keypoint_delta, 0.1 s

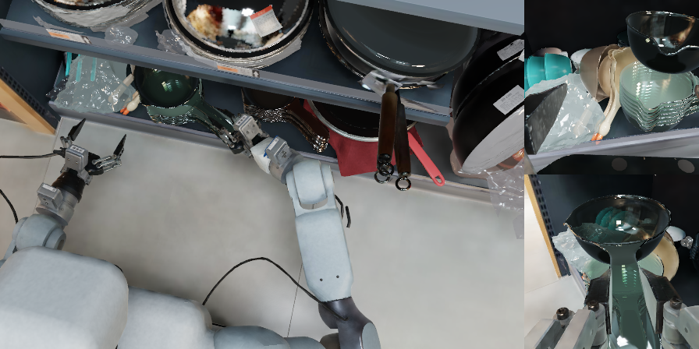R -113 1283 458, -73 29 62, 65 0 76, 24. L -362 1284 427, 35 24 91, 93 2 -37, 101. Camera 1524, 0 97 24, 100 0 0

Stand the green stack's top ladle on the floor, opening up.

R513498465516501518484501481
